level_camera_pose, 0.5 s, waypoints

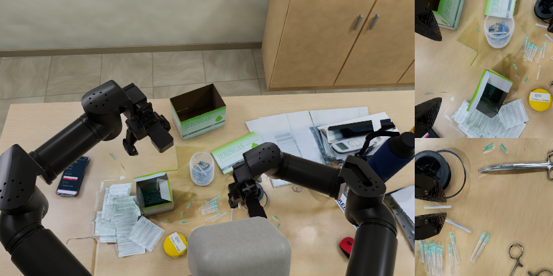R 102 1171 386, -1 100 0, -95 0 -32, 17. L -188 961 510, 0 100 0, -78 0 -63, 92. Camera 1196, -1 87 49, 100 1 0
R526793347499600500405500468017 L453740377500600500422500437092

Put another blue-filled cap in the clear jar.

R526795346500600500405500468017
